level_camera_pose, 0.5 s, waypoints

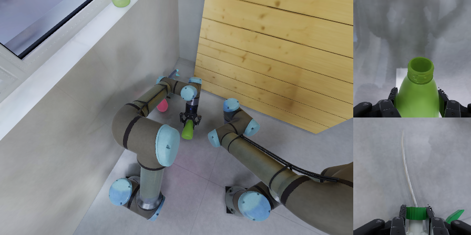R 318 910 278, 25 94 -24, -69 0 -72, 28. L 47 898 339, -10 77 -63, 97 -6 -23, 56. Camera 965, -4 91 42, 100 4 0
R580728319525594476431500428028 L512725335490577437597494477056

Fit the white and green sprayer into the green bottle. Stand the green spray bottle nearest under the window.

R579727319525594476430500428000 L503713341524591467592467477017
